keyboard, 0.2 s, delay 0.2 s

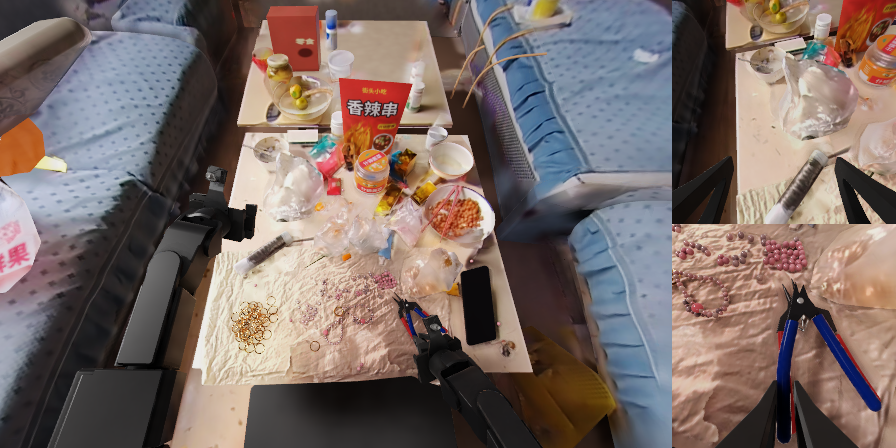R 181 728 115, -25 75 61, 93 2 36, 13. L -219 527 353, 10 59 80, 98 9 -19, 79. Base. Camera 771, -1 87 50, 100 1 0

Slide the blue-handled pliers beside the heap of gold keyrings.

R> a14 r8 s8 q5 x13 L> d14 f8 s21 k2 e5 x11
